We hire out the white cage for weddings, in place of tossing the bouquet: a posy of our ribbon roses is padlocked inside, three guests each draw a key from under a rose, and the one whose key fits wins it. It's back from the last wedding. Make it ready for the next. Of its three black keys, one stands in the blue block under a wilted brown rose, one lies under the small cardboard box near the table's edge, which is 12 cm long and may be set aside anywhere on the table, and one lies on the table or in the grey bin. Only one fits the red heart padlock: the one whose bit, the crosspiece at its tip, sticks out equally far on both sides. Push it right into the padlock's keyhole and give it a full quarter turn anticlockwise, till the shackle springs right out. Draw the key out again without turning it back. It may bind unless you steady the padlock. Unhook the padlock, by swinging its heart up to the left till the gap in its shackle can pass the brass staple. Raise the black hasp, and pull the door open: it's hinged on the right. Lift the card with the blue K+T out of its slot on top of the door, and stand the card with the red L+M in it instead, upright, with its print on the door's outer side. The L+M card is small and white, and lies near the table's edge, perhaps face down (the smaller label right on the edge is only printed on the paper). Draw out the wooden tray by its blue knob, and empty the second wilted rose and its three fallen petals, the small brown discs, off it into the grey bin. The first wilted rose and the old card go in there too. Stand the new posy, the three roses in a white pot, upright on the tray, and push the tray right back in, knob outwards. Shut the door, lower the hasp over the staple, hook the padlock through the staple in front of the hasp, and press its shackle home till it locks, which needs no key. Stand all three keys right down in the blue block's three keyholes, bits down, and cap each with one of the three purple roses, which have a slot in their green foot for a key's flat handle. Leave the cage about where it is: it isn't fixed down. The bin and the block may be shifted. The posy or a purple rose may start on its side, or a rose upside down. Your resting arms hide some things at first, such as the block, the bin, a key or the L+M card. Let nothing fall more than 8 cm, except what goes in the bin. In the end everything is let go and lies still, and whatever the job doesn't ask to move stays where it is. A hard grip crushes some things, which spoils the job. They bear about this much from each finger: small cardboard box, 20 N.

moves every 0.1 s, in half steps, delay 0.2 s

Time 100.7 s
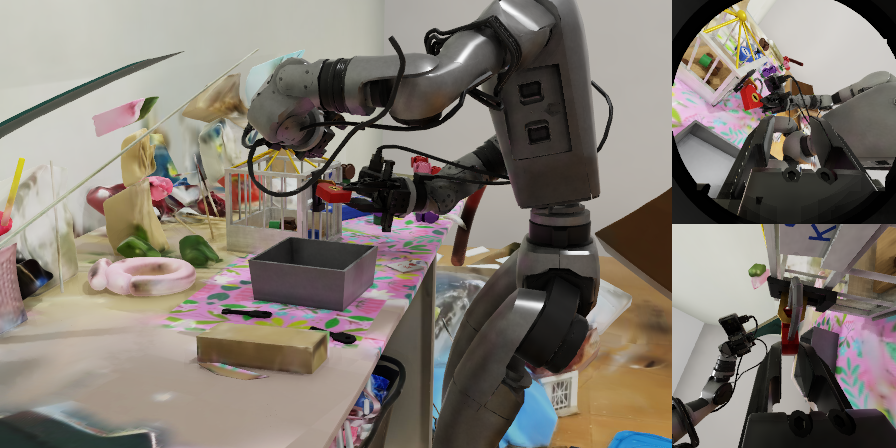C513 R504564560414487450481598507016e581545594 L501539540540526588563422495039e523517489

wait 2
R505496497
R509490496
R515484493
R516480490
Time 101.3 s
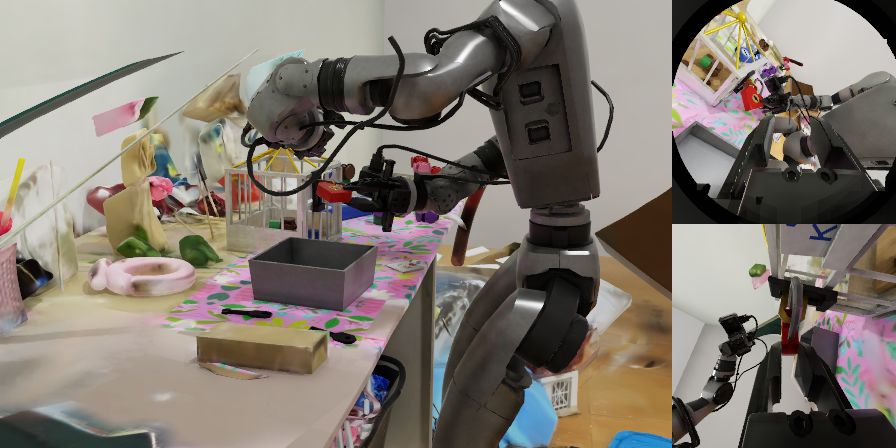C513 R504563560414487450481598507016e581545594 L501539540540526588563423494039e523517489

R516478490
R516476490502496502490 Le499486496
R514476491508482510490 Le499484496
R515476493514468517490
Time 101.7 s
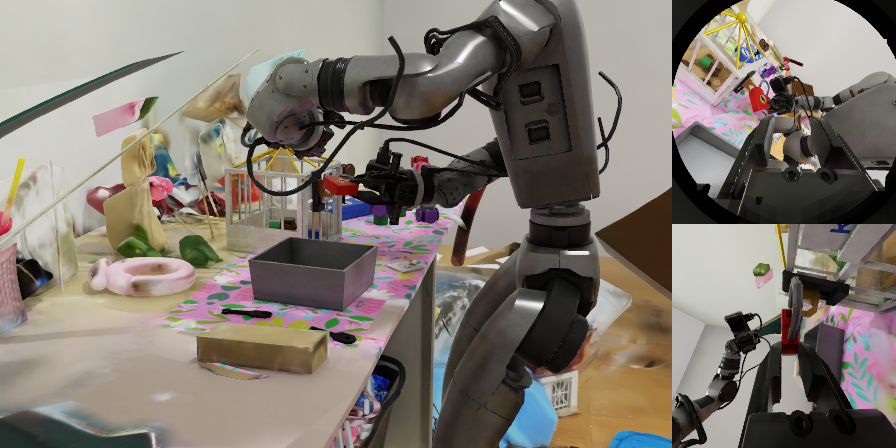C513 R507560559414487451482598506016e584544595 L501539540540527588564423494039e523517489

R515476495520456526490 L504506499
R518476496523450530490
R518478496525446529490 L504504509496502501500
R518480500527444529490 L509508521494504499500
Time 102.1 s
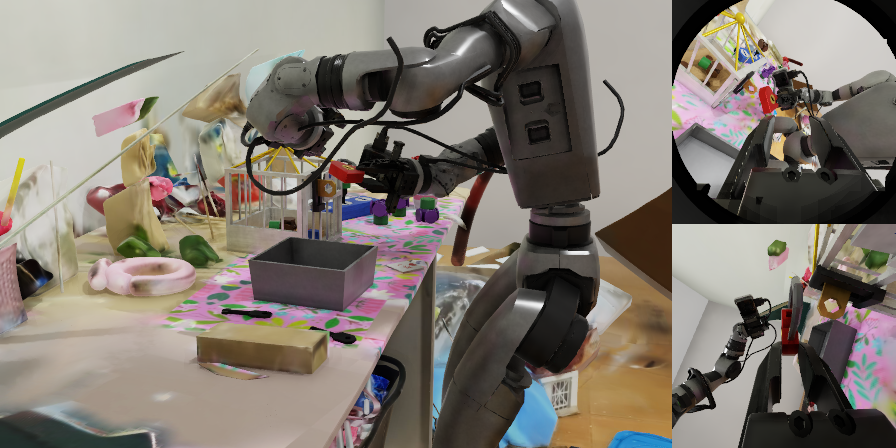C513 R509555558427482434468594510016e581543601 L501539540540526588564423494039e522515489

R517482502523450528490 L517512537492510500500
R515484505522454524490 L523514548489512498500
R511490504517466519490 L519512541489510498500
R508492506516474515490 L516512527491506498500
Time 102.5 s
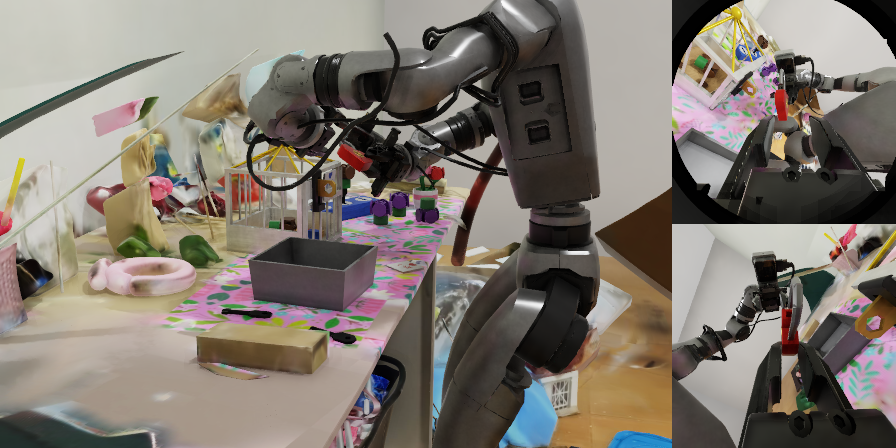C513 R512550558456482412448585509016e571538610 L502540545543529585564424494039e521515490

R503494505511482512490 L509508512
R500494508508486510490 L505504505e496490501
R495498507505494505490 Le498488498
R494500508
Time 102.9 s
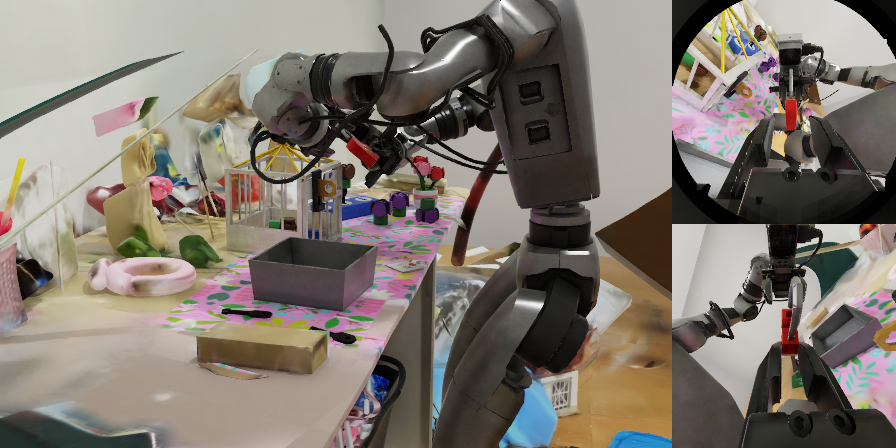C513 R514548558474486405439579505016e565535613 L504541549546533582564424495039e519516492

R492500508
R492498508
R490498508
R490498508
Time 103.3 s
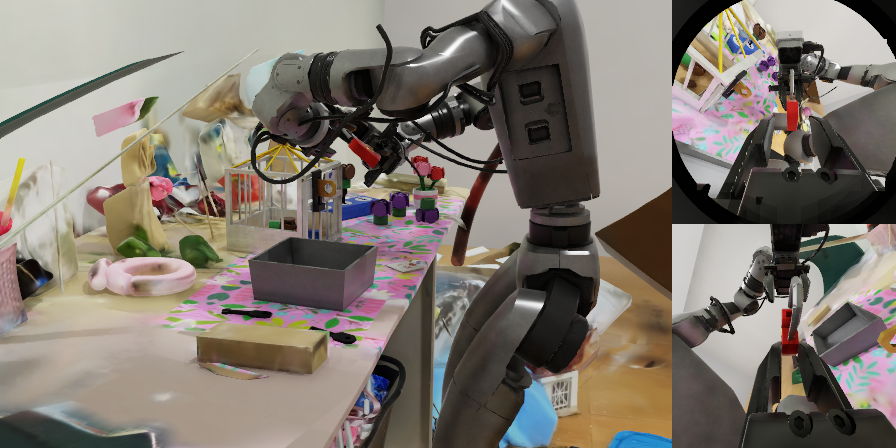C513 R514548558477487404438579504016e564535613 L505542549547533582564423494039e519515492

R491498506
R489498507
R491498506
R491498506
R489496507
R489496507
R489496507
R489496507 L508504506500502498500
R491496506 L515508511497502495500
R492498508 L523512519496502493500
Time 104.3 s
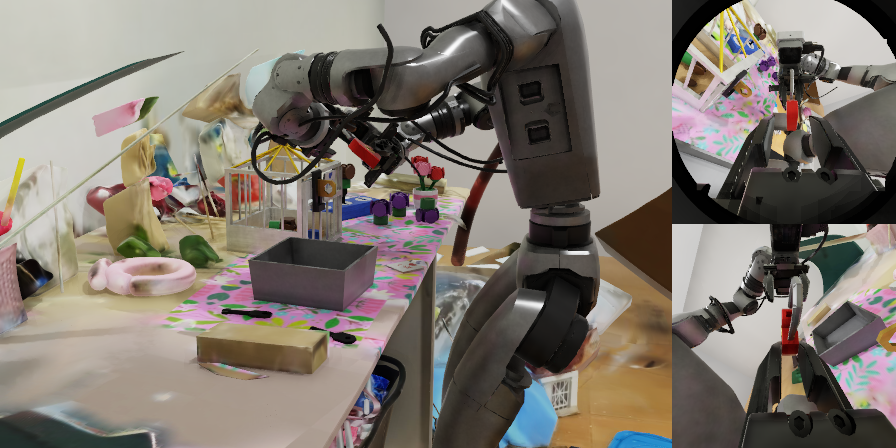C513 R514548558477487404438579504016e564535614 L504542549546533582564423495039e519515492

R493498506 L526514523498502490500
R495500505 L524514523501502494495
R495498505 L518510525502502498495
R495498505 L515506521502502500492
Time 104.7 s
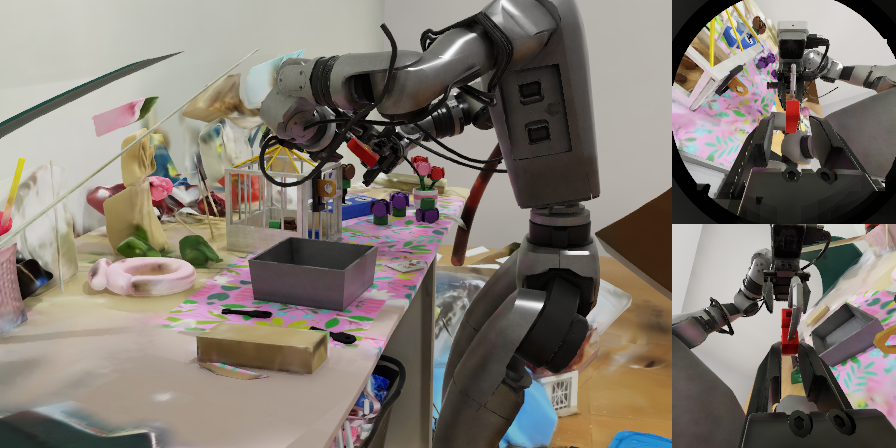C513 R514548558476487404438578505016e564535614 L507544552548533581561421496039e519516493

R495498505 L515504519502502498495
R495498503 L511504512500500498467
R495498503 L508502506500500498469
R497498505 L505500503502502498482
